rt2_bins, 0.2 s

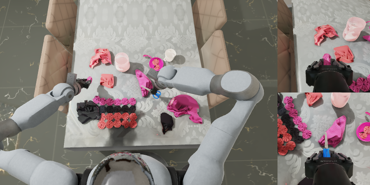R 482 -113 87, 12 20 -97, 83 -56 -1, 23. L 567 279 88, 58 -19 -79, -30 -95 1, 25. Camera 56 -40 1236, 34 1 -94, -2 -100 -1

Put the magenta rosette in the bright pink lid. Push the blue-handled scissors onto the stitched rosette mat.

0 118 145 128 127 128 112 212 129 123 128 127 125 121 210
